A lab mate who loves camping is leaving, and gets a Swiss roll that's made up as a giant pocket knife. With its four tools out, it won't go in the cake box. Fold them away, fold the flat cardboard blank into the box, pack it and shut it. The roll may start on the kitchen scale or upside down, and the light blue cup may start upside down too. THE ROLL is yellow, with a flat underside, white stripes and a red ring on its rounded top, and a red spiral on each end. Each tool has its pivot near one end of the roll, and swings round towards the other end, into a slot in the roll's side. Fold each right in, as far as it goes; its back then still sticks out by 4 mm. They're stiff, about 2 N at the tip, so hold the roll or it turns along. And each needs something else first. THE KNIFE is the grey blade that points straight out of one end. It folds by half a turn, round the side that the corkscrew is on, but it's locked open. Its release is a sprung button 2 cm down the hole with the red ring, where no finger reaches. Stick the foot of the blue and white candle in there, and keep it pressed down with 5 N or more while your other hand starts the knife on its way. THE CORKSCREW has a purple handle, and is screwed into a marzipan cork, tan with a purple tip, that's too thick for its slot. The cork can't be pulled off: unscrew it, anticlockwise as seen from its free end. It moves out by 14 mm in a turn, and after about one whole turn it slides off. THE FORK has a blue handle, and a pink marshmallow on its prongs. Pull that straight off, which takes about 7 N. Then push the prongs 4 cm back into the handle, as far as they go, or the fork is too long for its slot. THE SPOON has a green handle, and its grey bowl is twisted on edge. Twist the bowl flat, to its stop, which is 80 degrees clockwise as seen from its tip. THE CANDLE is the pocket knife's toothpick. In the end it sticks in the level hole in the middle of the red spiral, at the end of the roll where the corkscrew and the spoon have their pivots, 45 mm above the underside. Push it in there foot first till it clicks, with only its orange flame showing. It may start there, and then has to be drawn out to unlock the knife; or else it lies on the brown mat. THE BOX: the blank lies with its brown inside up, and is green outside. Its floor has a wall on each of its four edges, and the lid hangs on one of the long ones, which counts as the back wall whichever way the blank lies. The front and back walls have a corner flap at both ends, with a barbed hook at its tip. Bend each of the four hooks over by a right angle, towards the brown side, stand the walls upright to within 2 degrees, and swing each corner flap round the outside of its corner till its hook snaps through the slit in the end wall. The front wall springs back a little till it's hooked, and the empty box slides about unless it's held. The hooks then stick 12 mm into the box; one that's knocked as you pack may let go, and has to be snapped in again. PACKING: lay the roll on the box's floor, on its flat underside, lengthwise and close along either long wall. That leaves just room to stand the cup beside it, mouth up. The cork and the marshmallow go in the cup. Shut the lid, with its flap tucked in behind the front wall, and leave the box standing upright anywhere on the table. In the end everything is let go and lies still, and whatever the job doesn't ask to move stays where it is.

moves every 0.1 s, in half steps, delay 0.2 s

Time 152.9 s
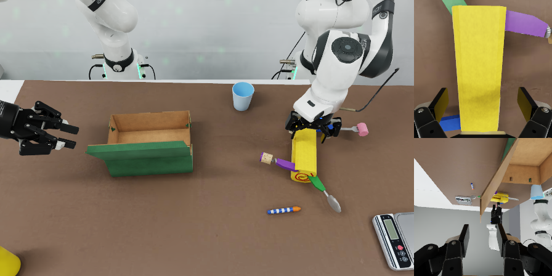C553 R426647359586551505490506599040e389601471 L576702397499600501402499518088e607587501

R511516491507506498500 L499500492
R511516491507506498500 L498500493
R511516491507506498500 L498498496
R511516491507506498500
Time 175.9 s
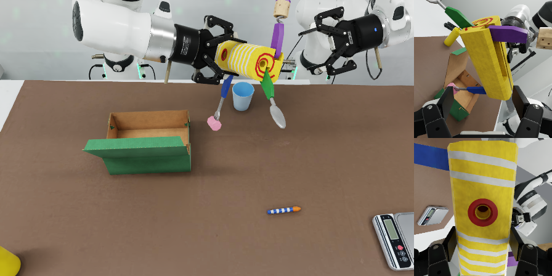C553 R519621395589542519524424560068e417588494 L552617399405521477469433567076e617588533

R452546467510490535490 L490504512503476471500
R447544463510490537490 L483496514502474470494
R443548462511490540490 L481492516503472466494
R455540467507492535490 L488498511502476473495
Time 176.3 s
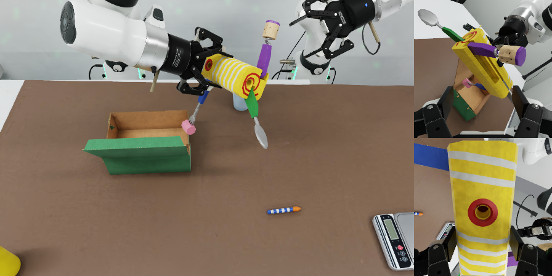C553 R511628392579556526534425556068e414591487 L548613401412532465452438562076e614591544

R475524471503496521490 L481488513502474470500
R491512477500498513490 L481484510501470467500
R497510485498498509490 L477478509502464463500
R497508487498498509490 L471472510502462460500
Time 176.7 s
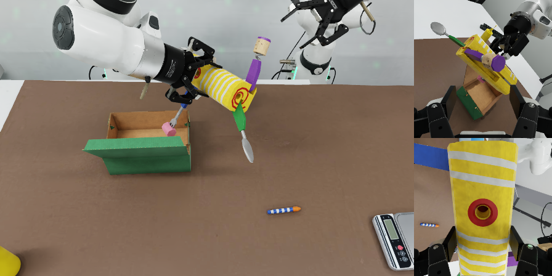C553 R505633389570564531542427554068e413594480 L545610403422543455437445555071e609594550

R499508489498498509490 L471470510501460459500
R497508487496500507490e511506491 L474470507501460459500
R496508486496500507490e512506492 L476472503501458459500
R496508486496500507490 L477474502501458459500
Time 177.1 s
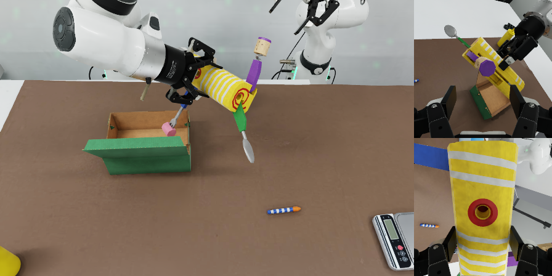C553 R505633389570564532542427554068e413594479 L540605406440556442420458542071e600598556

R498506490496500507490 L489488501483498439500
R499502492496498505490 L501500498469540419500
R498502493 L511512496460572404500
R496502492 L514518493457590396500
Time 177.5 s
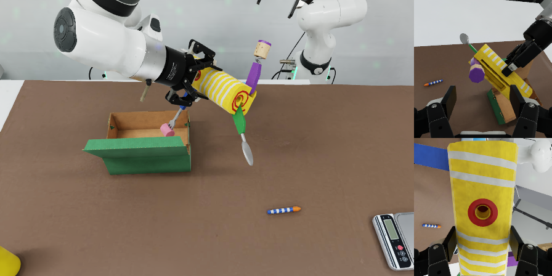C553 R505634389569565532543428554068e414595478 L535598407462562432408481534071e590602558

R498504490 L504520493455598395500
R498504490 L496524489455602395500
R498504490 L492528488455604395500
R498504490 L490530487455604392500
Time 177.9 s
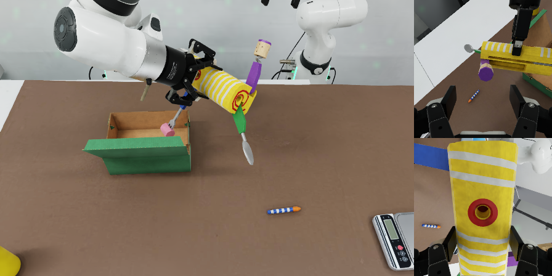C553 R505633389569565532543428554068e414595478 L537597408467563430433537565071e595601558

R498504490 L492528488452604392500
R498504490 L492526488452604392500
R498506493 L492526488452604392500
R500506494 L491526489452604392500
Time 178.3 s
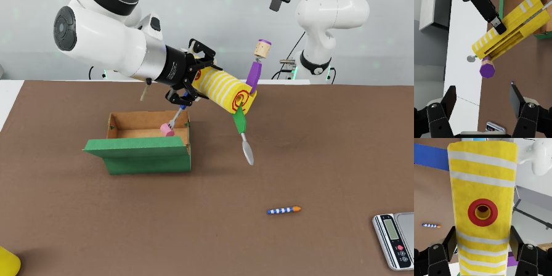C553 R504633388569565532543428554068e414595478 L537597408466564431501573568071e606597554

R498506496 L489526488451604394500
R497506495 L489526488450604392500
R497506495 L488526490450602392500
R497506495e510500501 L488526490450602392500
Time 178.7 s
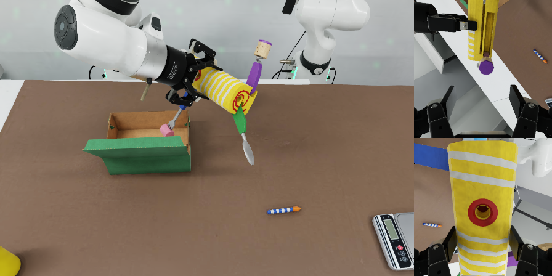C553 R505633388568566532543429555068e414595478 L538597407465564432568568530071e615594550

R498506496e510500501 L481536479465572424500
R500504497 L476544469482544453500
L475550461492520475500e515482445
R502496501 L479544466497510485500e513484451
